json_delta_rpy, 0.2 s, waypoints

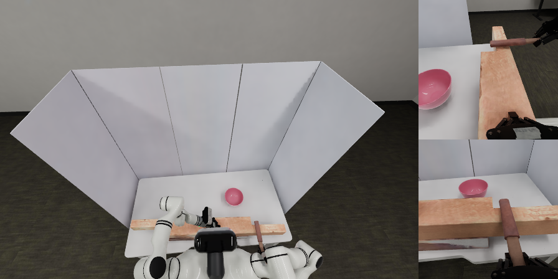R 106 -310 161, 68 -1 -73, -3 -100 -1, 24. L 253 -53 157, -2 -71 -70, -100 2 0, 0. Camera -77 34 1421, 66 -4 -75, -5 -100 1

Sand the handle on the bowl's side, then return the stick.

{"right": {"position": {"x": -0.9, "y": -37.0, "z": -0.3}, "rotation": {"roll": -0.4, "pitch": -0.4, "yaw": 0.4}, "grip": 0.00}, "left": {"position": {"x": -0.1, "y": 2.1, "z": -1.9}, "rotation": {"roll": 1.2, "pitch": 0.0, "yaw": 0.1}}}
